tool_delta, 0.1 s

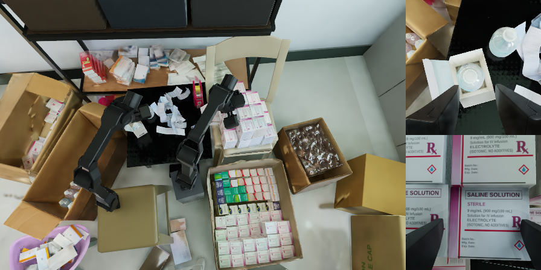R 129 1066 454, 35 93 8, 22 0 -98, 61. L -322 1026 414, -16 91 38, 94 2 34, 29. Camera 1656, 0 95 31, 100 0 0

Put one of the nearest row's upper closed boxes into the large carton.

R499504501499499500499 L500500500500500500499
